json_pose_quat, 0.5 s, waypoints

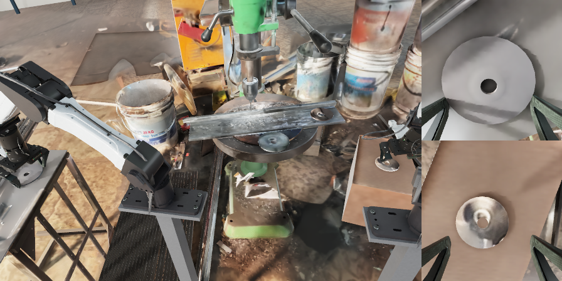R 508 -419 277, 32 9 -94, 25 -97 -1, 97. L 92 805 470, 4 20 -98, 98 -17 0, 98. Camera -413 4 1065, 75 24 -61, 22 -97 -11
{"right": {"position": [0.508, -0.419, 0.277], "rotation": [0.025, -0.978, -0.123, -0.164], "gripper": 0.097}, "left": {"position": [0.092, 0.805, 0.470], "rotation": [0.067, -0.762, -0.639, -0.079], "gripper": 0.098}}

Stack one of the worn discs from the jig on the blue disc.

{"right": {"gripper": 0.098}, "left": {"position": [0.105, 0.750, 0.519], "rotation": [0.050, -0.793, -0.605, -0.049]}}
